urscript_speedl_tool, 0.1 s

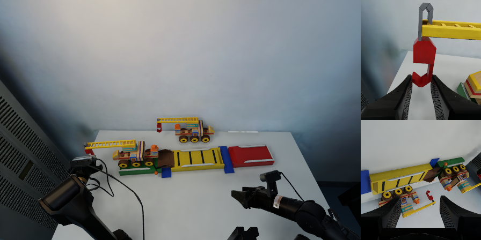R 208 660 275, -59 60 54, -80 -45 -39, 54. L -435 748 476, -9 27 96, 99 -4 11, 26. Camera 872, -1 72 70, 100 1 0

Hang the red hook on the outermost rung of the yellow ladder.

speedl(in_tool([0.000, 0.000, 0.000, 0.00, 0.00, 0.00]), a=5) # right
rq_move(118) # right
speedl(in_tool([0.009, -0.002, 0.011, 0.00, 0.00, 0.00]), a=5) # left
rq_move(255) # left
